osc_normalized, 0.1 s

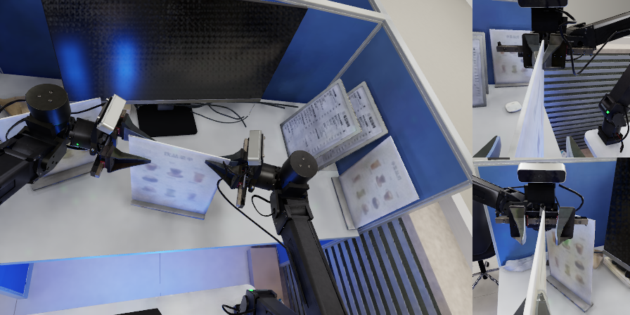R 297 -165 346, 28 96 0, 96 -28 -5, 3. L 331 -35 333, -26 -96 0, -96 26 8, 45. Camera 10 -7 878, 46 -33 -82, -15 -94 30

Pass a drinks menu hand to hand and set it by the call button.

[0.000, 0.000, 0.000, 0.000, 0.000, 0.000, 1.00, 0.000, 0.000, 0.000, 0.000, 0.000, 0.000, -0.04]
